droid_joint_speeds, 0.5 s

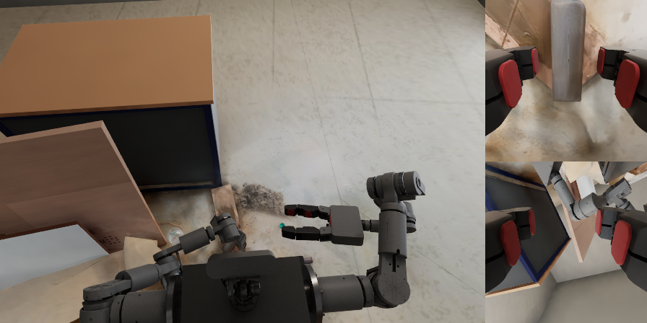R joints 4 72 45 90 -98 -123 -157, 312 -201 485, 20 96 -17, -86 26 43, 106. L joints -112 -114 158 -58 -9 83 -32, 379 35 37, 8 -6 -100, -64 -77 0, 106. Camera -98 4 1619, 53 -3 -85, -7 -100 -1

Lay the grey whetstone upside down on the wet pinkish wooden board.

[0.00, 0.00, 0.00, 0.00, 0.00, 0.00, 0.00, 0.00, -0.06, -0.02, -0.01, 0.07, -0.06, -0.01, 0.01, 0.00]
